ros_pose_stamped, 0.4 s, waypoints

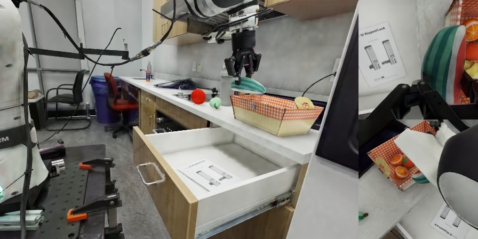R 661 31 358, 19 0 -98, 98 4 19, 44. Camera 213 -466 396, 38 88 -28, 93 -38 6
pose: {position: {x: 0.6605, y: 0.0313, z: 0.3584}, orientation: {x: 0.691, y: 0.716, z: 0.066, w: 0.069}}
gripper: {position: 0.0443}

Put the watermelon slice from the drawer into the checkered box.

pose: {position: {x: 0.7682, y: 0.0399, z: 0.3487}, orientation: {x: 0.705, y: 0.704, z: 0.062, w: 0.061}}
gripper: {position: 0.0048}
